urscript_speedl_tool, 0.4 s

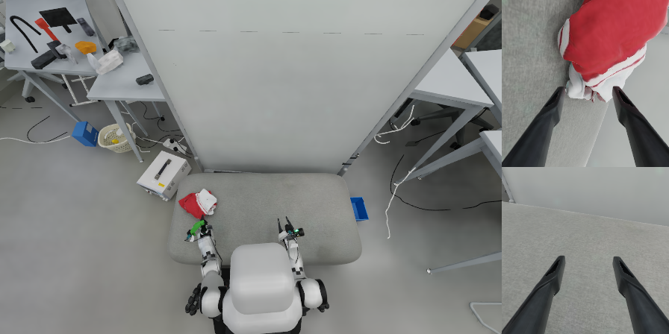R 151 1125 258, -22 21 95, 97 -3 23, 41. L -296 1180 275, -27 65 70, -25 -76 60, 41. Camera 1241, -2 89 46, 100 2 0

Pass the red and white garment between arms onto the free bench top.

speedl(in_tool([0.000, 0.000, 0.000, 0.00, 0.00, 0.00]), a=5) # right
rq_move(0) # right
speedl(in_tool([0.004, -0.002, 0.036, 0.00, -0.02, 0.01]), a=5) # left
rq_move(0) # left
